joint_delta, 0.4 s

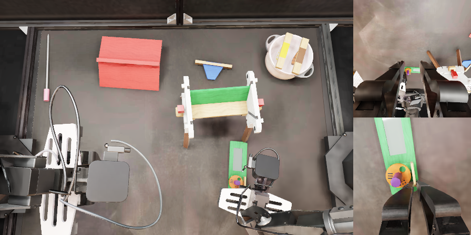R joints 18 12 32 -17 55 130, -44 -164 22, 26 -6 -96, -20 -98 0, 2. L joints -3 -15 18 4 72 -3, -2 140 243, 0 -30 -95, 100 0 0, 21. Camera 4 -1 705, 20 1 -98, -1 -100 -1

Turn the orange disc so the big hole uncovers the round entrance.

R500502497501501501539 L500500500500500500501
